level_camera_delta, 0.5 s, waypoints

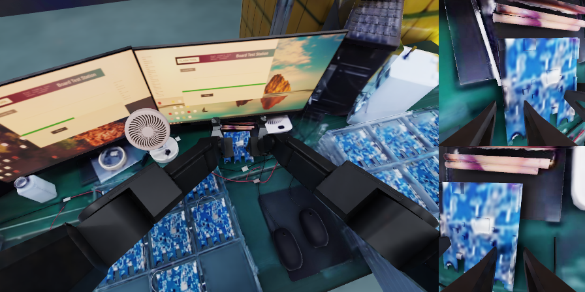R 127 656 379, -34 86 37, 94 28 20, 32. L 20 650 372, 27 86 43, 96 -27 -5, 32. Base. Camera 677, 0 86 51, 100 0 0

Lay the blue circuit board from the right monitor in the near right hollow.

R491500500500499501501 L506500502500500500501 B500500500
